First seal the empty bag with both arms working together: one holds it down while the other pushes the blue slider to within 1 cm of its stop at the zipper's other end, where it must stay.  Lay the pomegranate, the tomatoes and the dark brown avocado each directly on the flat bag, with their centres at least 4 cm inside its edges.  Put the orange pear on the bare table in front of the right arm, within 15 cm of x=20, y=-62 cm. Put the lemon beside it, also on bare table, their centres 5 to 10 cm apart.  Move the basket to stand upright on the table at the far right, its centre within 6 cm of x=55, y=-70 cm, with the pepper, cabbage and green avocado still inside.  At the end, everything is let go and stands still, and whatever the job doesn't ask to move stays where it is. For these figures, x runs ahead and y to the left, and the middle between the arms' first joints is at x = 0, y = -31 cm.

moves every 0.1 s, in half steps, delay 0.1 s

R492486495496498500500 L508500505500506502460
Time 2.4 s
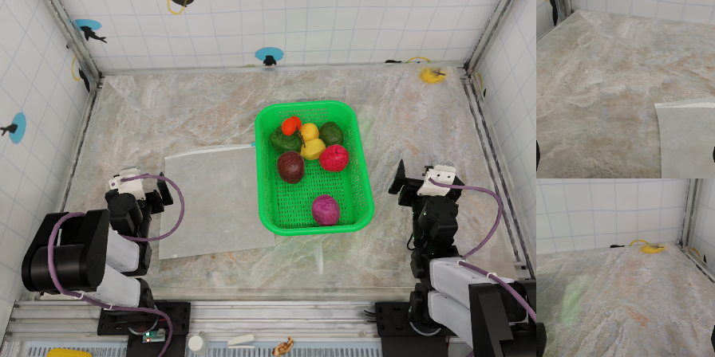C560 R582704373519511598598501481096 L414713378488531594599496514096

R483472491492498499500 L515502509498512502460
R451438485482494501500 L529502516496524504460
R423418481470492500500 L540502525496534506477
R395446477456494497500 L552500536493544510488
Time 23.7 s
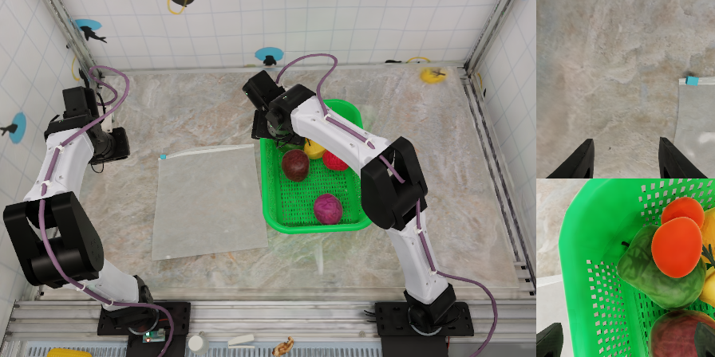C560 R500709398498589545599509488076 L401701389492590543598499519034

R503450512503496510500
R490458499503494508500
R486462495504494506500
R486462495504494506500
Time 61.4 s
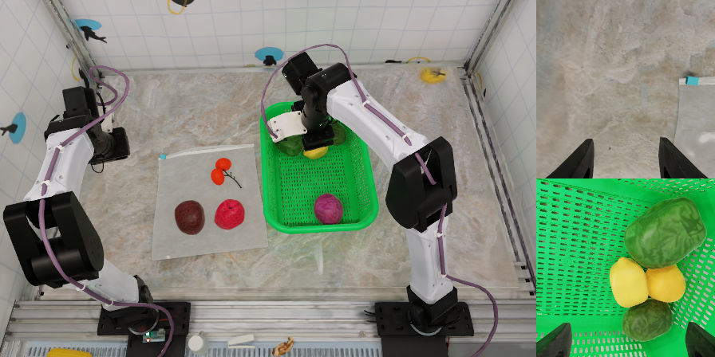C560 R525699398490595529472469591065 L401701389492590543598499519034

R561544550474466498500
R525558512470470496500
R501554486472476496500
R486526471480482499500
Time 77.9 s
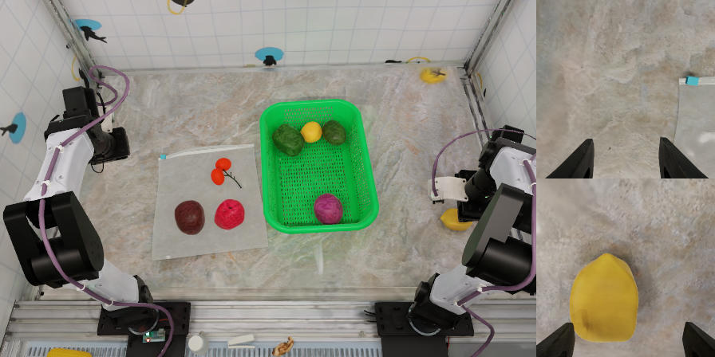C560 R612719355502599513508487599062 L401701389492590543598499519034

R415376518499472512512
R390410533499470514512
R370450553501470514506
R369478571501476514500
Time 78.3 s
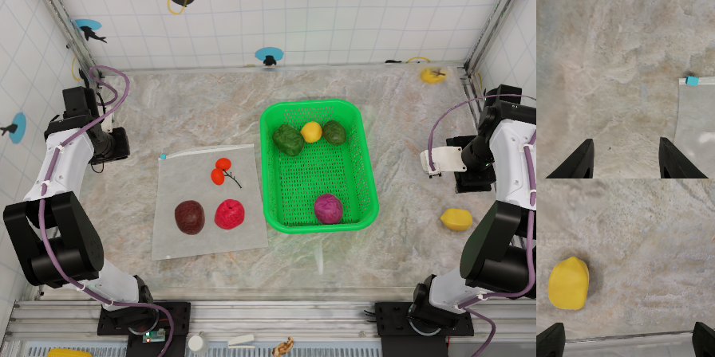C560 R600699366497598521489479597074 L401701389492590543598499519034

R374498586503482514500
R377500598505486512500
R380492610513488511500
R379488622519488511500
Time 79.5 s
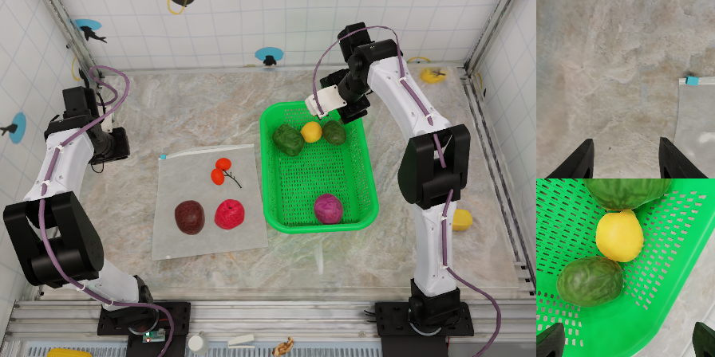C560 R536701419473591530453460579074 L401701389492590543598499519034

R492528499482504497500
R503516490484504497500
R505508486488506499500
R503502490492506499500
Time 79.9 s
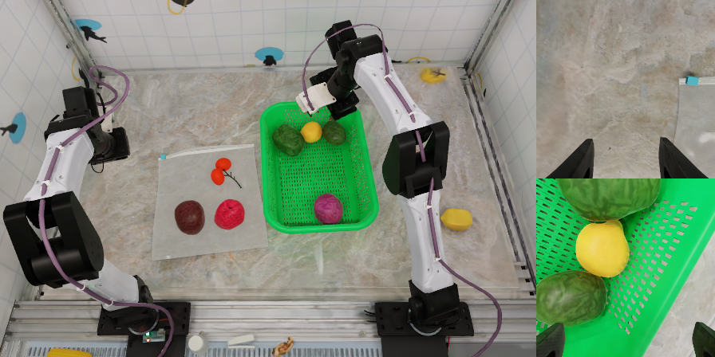C560 R533704422473593526451464579074 L401701389492590543598499519034

R502506494492506499500
R502506494494506500500
R502506496494504500500
R502506496
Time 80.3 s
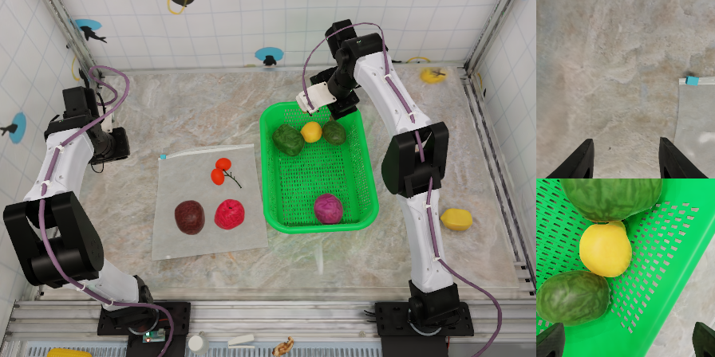C560 R533704421474593525452465580074 L401701389492590543598499519034

R502504498
hold
hold
hold
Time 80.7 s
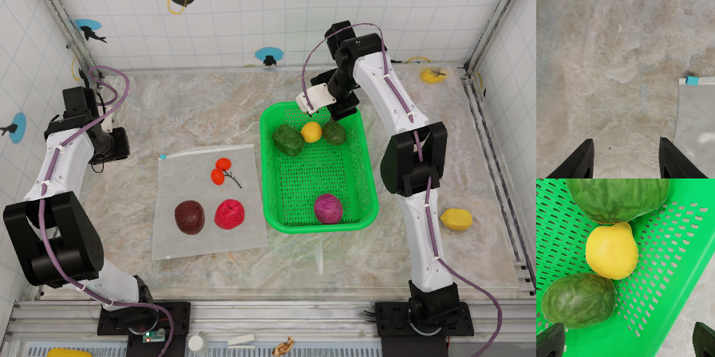C560 R533705420475594522452468582074 L401701389492590543598499519034

R500498504
hold
hold
hold
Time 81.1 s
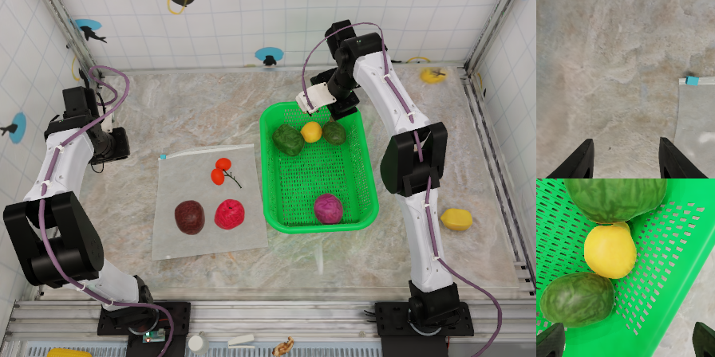C560 R533705420474594523452467582074 L401701389492590543598499519034

hold
hold
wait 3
R489508487510498499493
R476520472518494495493
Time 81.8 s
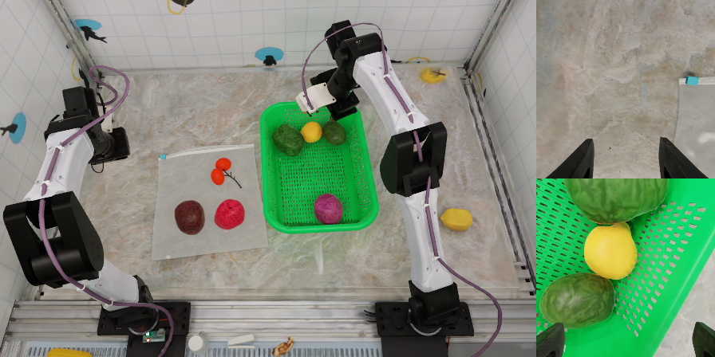C560 R533706420475594522452468582072 L401701389492590543598499519034

R465530456535492490500
R452500469563490490500
R453486511569494495500
R462488554564500500500
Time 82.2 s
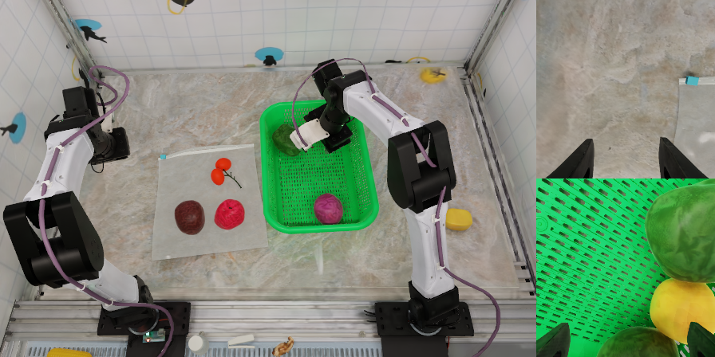C560 R529721405480596519444473578067 L401701389492590543598499519034

R476492581550506503500
R491502570536508502500
R497498550526508502500
R504504534518506499500
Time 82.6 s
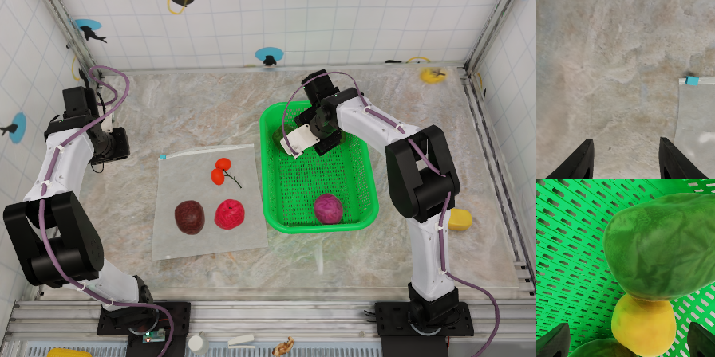C560 R524720411478590536443457571067 L401701389492590543598499519034

R506514526512506497500
R506522526510506497500
R504534530508506497500
R502540536510506497500
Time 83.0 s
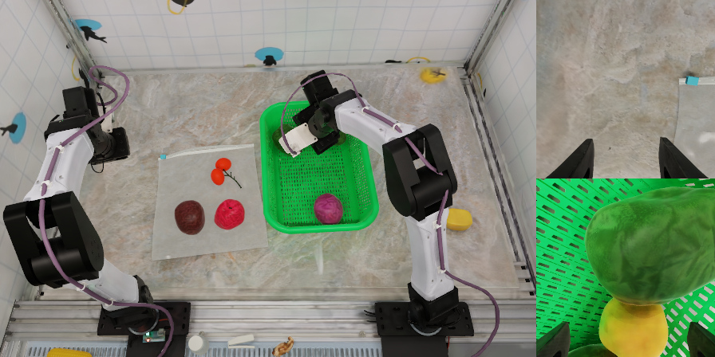C560 R523723413477590538444456570067 L401701389492590543598499519034

R500532536510506497500
R499520540514506499500
R505504538514506499500
R514492537514508501500
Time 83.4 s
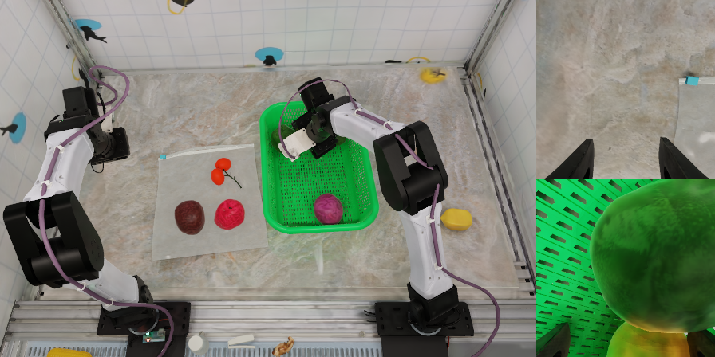C560 R523730414479590537444458571067 L401701389492590543598499519034

R512488531512508499500
R512488529512508499500
R512488529512506499500
R512488527512506499500
R512488527512506499500
R512488527512506499500
R510490525510506499500
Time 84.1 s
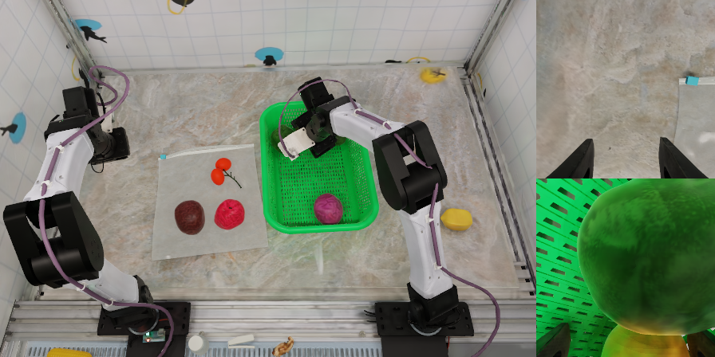C560 R523730416479590539444456571067 L401701389492590543598499519034

R507492519508504501500
R503494510506502500500
R500496504
hold
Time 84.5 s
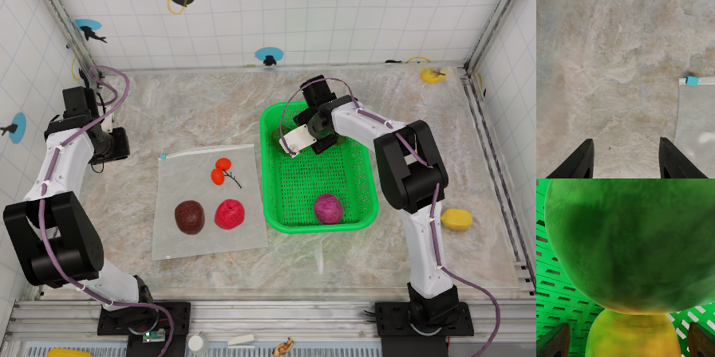C560 R524729419479588543445453570067 L401701389492590543598499519034

hold
R500502494
R500502494
R500502494
R500502494
R500502494
R500500496
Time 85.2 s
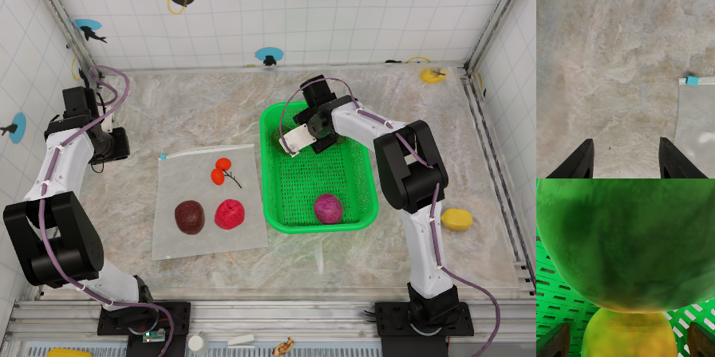C560 R524729419480588543446453570067 L401701389492590543598499519034

hold
hold
hold
R500498498500500500461
R500498500500500500461
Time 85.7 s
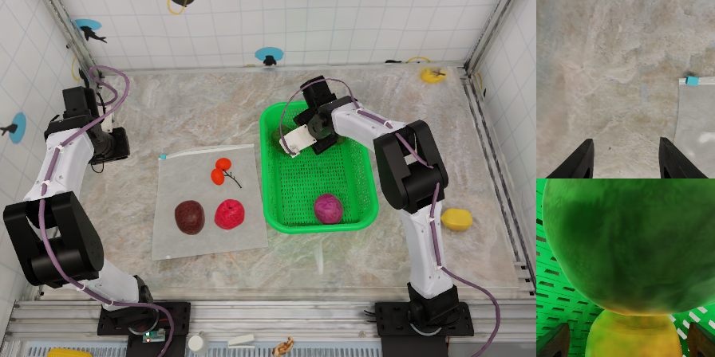C560 R524729419480588543446453570059 L401701389492590543598499519034

R500498496498500500478
R500498498498500500480
R500498498498500500480
R500498498500500500480
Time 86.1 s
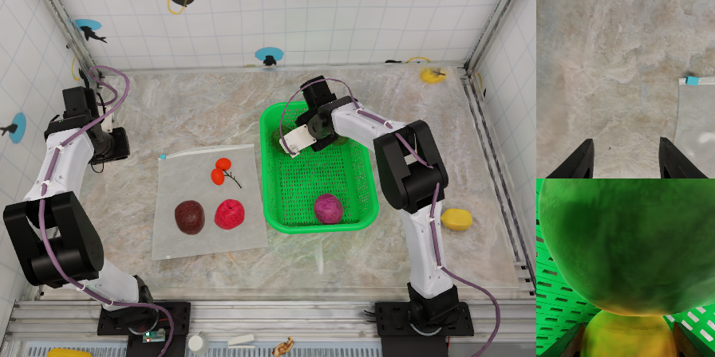C560 R524729419480588543446453570049 L401701389492590543598499519034

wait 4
R502480494
R505462490
R507426480
R510388475
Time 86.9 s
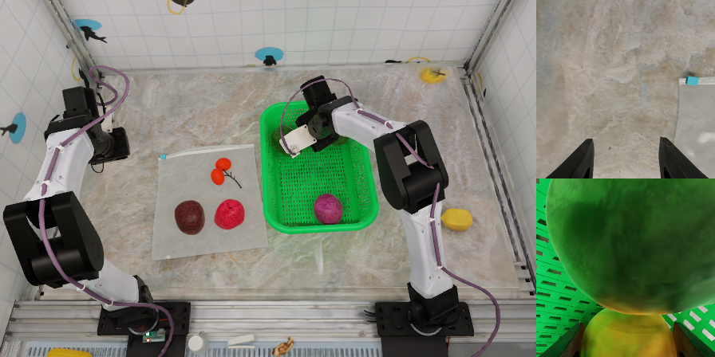C560 R525729418480589542445454570049 L401701389492590543598499519034

R512346469
R514320465
R546336447502510500490
R577370427496518500490
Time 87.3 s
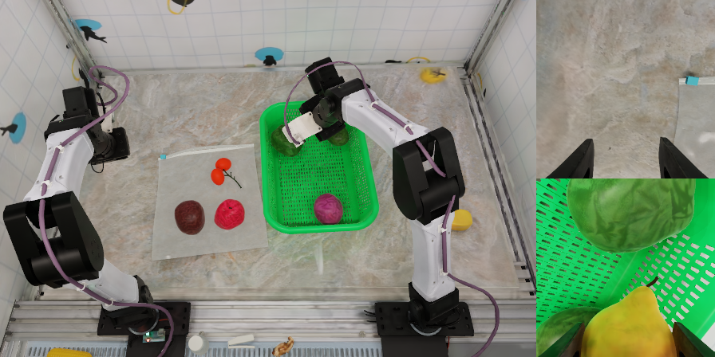C560 R526708414479587544446452569049 L401701389492590543598499519034

R611428399490530497490
R632474385486538495490
R635504375484540495490
R628506380488542495490
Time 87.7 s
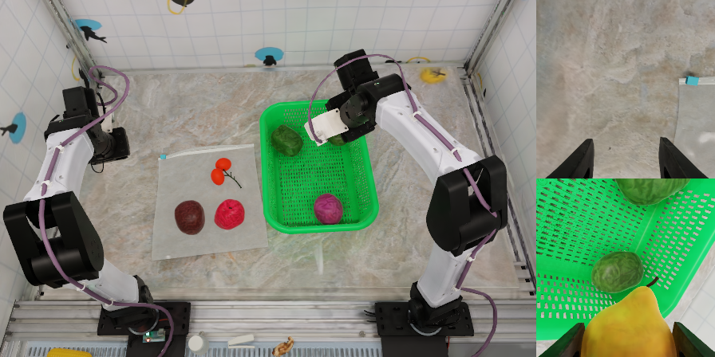C560 R543694398485588544457454577049 L401701389492590543598499519034

R624500386492542497490
R624496386494542498490
R624498386494542498490
R624502382492540497490
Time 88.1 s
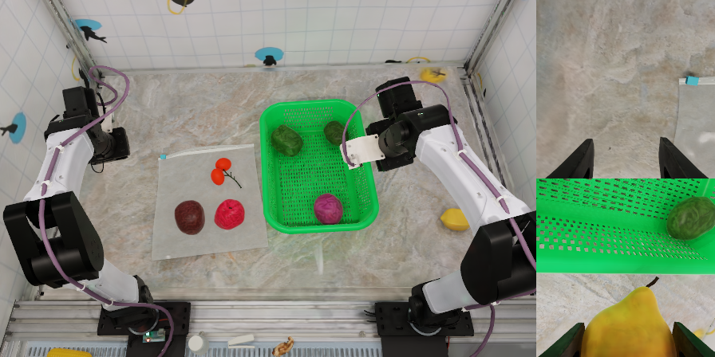C560 R564694378495590543475457587049 L401701389492590543598499519034

R620518384490540497490
R616534384488542497490
R589576404488528497490
R565610426490514497490
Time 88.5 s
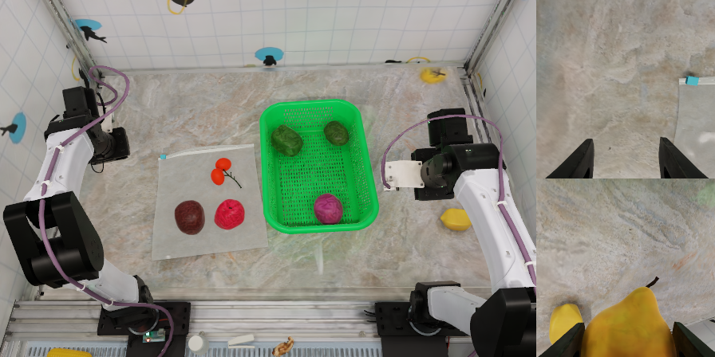C560 R584697358506591541497459591049 L401701389492590543598499519034

R535638456494500498490
R521638491504492496490
R509604521514488497490
R508574537520490499490
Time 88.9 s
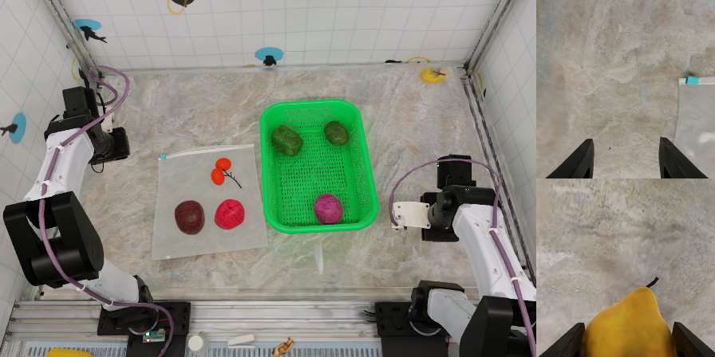C560 R591721343509595529503471595049 L401701389492590543598499519034

R505544546520490499490
R501534540516492501490
R494516536514490501490
R488506529512488501490
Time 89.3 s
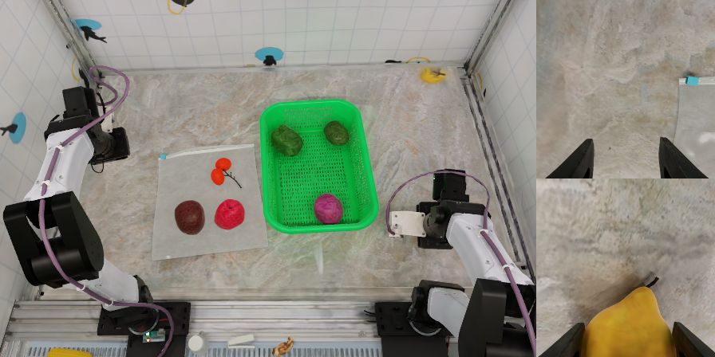C560 R592730345510594533502466594049 L401701389492590543598499519034

R488502523508488501490
R489504515506490502490
R489504513504490502490
R489506511502490502490
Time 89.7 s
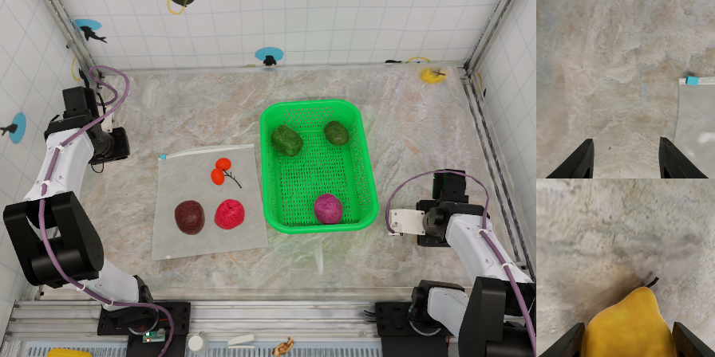C560 R592730347510593536502463593049 L401701389492590543598499519034

R489504511502490502490
R489504509502490502490
R489502509502490502490
R492502505502492502490
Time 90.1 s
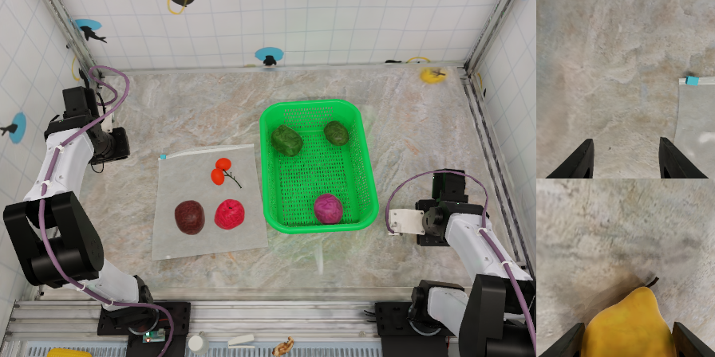C560 R592730348509592537500463593049 L401701389492590543598499519034

R494504502
hold
hold
hold
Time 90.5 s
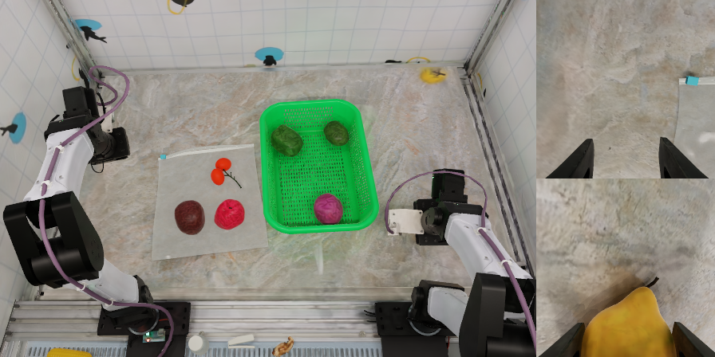C560 R591730349508592538498462592049 L401701389492590543598499519034

hold
hold
R500500498498502500523
R500500498498502500523
R502500498500502500517
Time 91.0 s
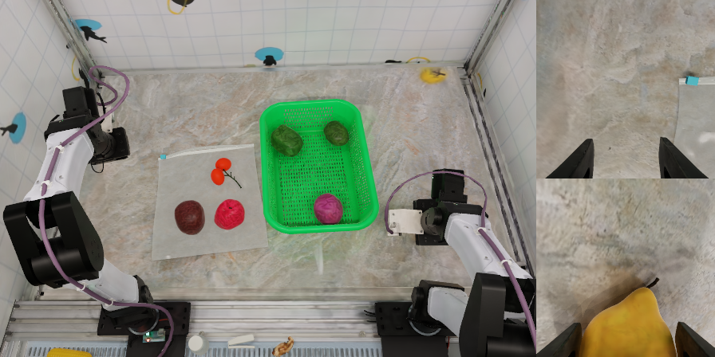C560 R591730349507592538497462592062 L401701389492590543598499519034

hold
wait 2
R502482496
R501466490
R495420482
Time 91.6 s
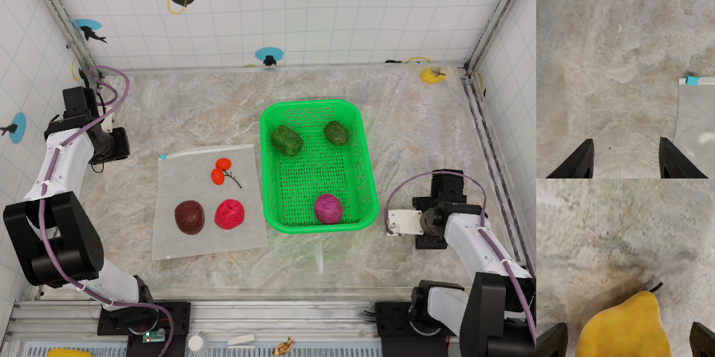C560 R591730349507592538497462592070 L401701389492590543598499519034

R492380475498502500500
R482352477494500502500
R472354464486500503500
R441388450476502504485
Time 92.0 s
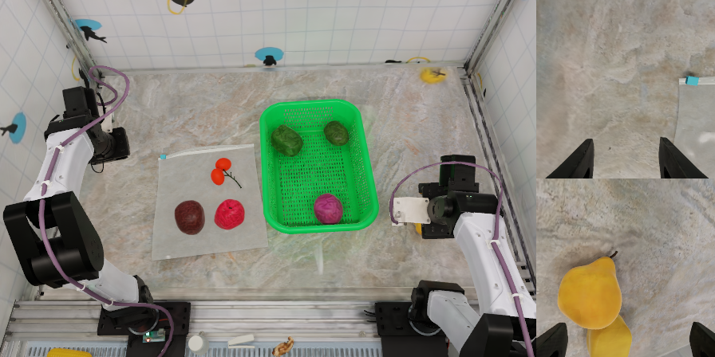C560 R589711350506590544495457590070 L401701389492590543598499519034

R418418442472504504485
R390460440470506502492
R384484444472514498500
R379500454474520496500
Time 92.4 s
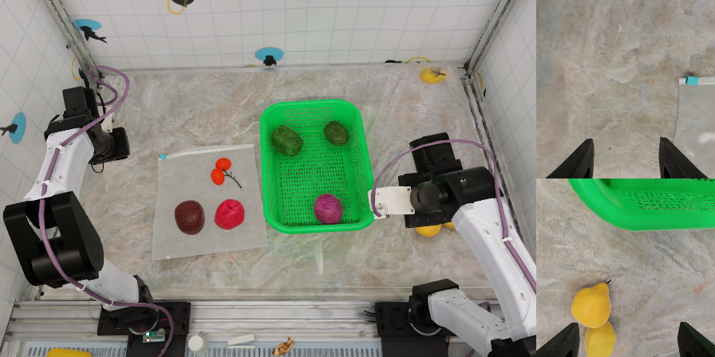C560 R570697346497593537487463592056 L401701389492590543598499519034

R380498468480526497500
R379492480488528497500
R375488485492526499500
R387490488494522500500
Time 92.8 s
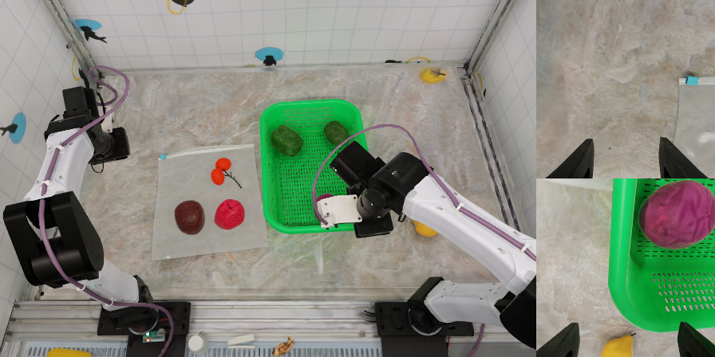C560 R545699340498597523485477596056 L401701389492590543598499519034

R398496491494520500500
R436504496496518500500
R464510502498514500500
R486506505500512500500
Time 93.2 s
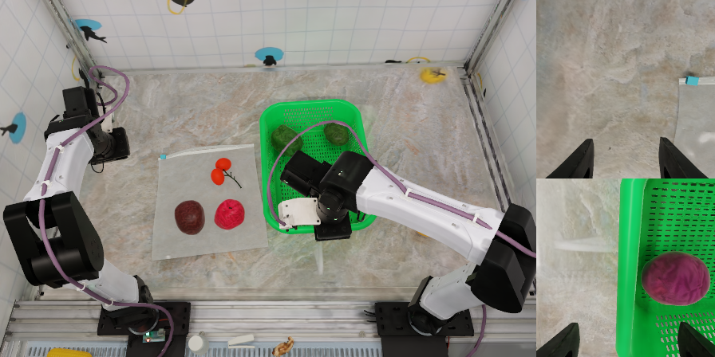C560 R530701338499598519490481598056 L401701389492590543598499519034

R489500507502508500500
R492498505502506500500
R492496505
R492494505
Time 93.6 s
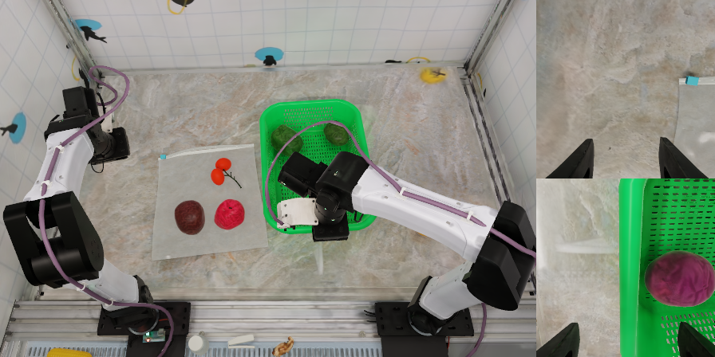C560 R529702337500598518493482598056 L401701389492590543598499519034

R492494505
R492494505
R496494506
R498496504
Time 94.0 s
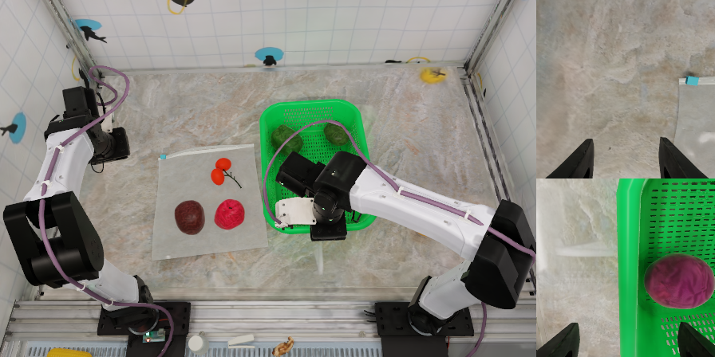C560 R528702337500598518494482598056 L401701389492590543598499519034

hold
hold
hold
hold
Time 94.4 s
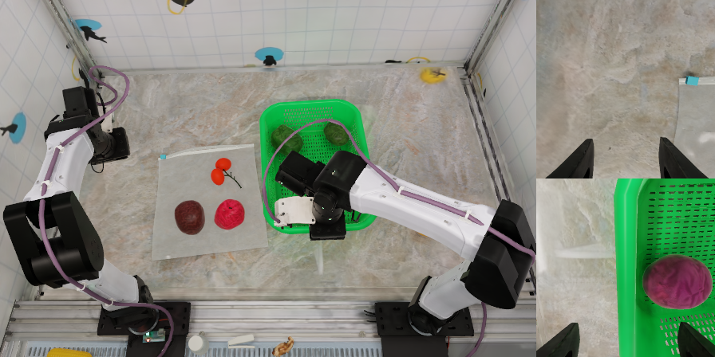C560 R528701338499598519494481598056 L401701389493590543598499519034

R502520500
R502540500
R504564500
R504580502
R499574508
R497564512
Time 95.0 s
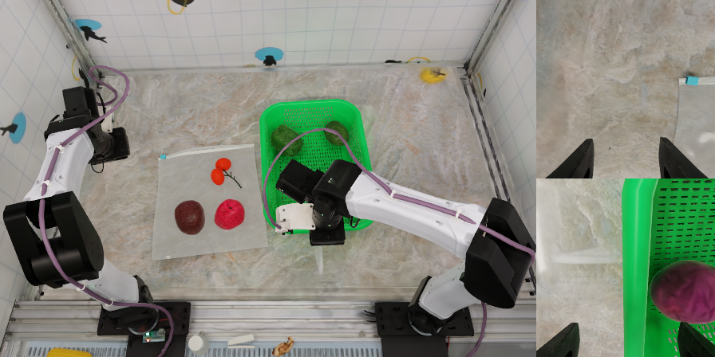C560 R529709337501598518494482598056 L401701389493590543598499519034

R497540512
R501524508
R504514506
R510514501
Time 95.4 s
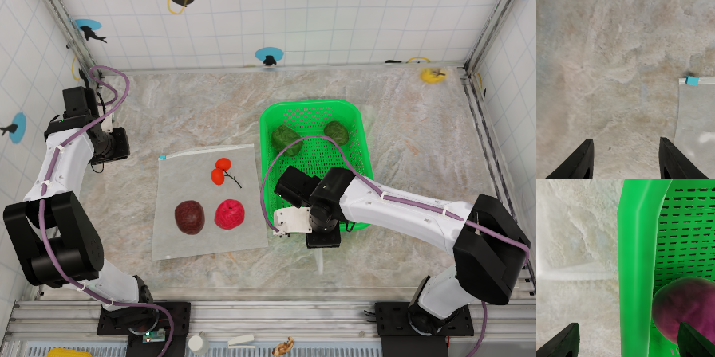C560 R527714339499598519494481598056 L401701389493590543598499519034

R512514499
R514514499
R512510499
R508506501
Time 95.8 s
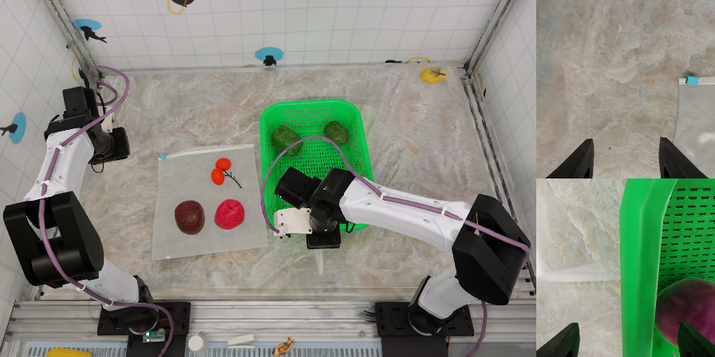C560 R527715338499598519494481598056 L401701389493590543598499519034

R504502502
R504500502
hold
hold
